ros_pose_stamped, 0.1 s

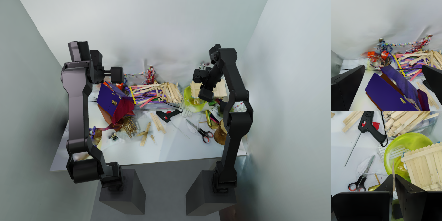R 390 -158 189, 7 25 -97, 96 -27 0, 1. L 351 270 339, 75 -2 -66, -1 -100 2, 86. Camera -178 23 863, 56 -1 -83, 1 -100 2
right_pose: {position: {x: 0.3904, y: -0.1584, z: 0.1891}, orientation: {x: -0.789, y: -0.600, z: -0.103, w: 0.079}}
right_gripper: {position: 0.0014}
left_pose: {position: {x: 0.3508, y: 0.2698, z: 0.3387}, orientation: {x: 0.911, y: 0.001, z: 0.412, w: 0.012}}
left_gripper: {position: 0.0860}

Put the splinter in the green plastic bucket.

right_pose: {position: {x: 0.3902, y: -0.1579, z: 0.1903}, orientation: {x: -0.786, y: -0.605, z: -0.102, w: 0.080}}
right_gripper: {position: 0.0000}
left_pose: {position: {x: 0.3507, y: 0.2699, z: 0.3388}, orientation: {x: 0.911, y: 0.001, z: 0.413, w: 0.012}}
